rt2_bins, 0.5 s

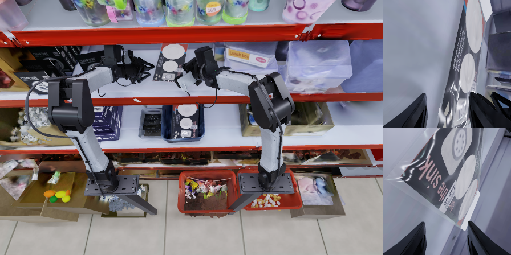R 478 3 353, 67 53 -52, 28 47 84, 44. L 487 175 349, 55 -65 -52, 17 -53 83, 45. Camera -199 -26 1024, 49 1 -87, -1 -100 -2

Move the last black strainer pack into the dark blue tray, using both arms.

0 108 151 124 125 133 141 140 117 104 124 128 133 115 140
